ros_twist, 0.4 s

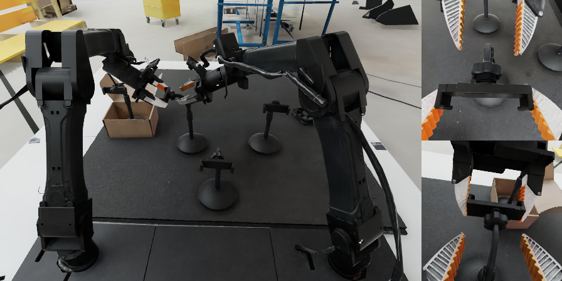R 423 97 211, 9 88 -47, 99 -2 17, 58. L 429 154 196, -3 -82 -58, -100 4 -1, 73. Camera -207 -4 561, 76 2 -65, 2 -100 0

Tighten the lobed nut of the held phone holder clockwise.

right_twist: {linear: {x: 0.007, y: 0.028, z: -0.014}, angular: {x: 0.01, y: -0.01, z: -0.03}}
right_gripper: {position: 0.059}
left_twist: {linear: {x: 0.000, y: 0.000, z: 0.000}, angular: {x: 0.00, y: 0.00, z: 0.00}}
left_gripper: {position: 0.058}
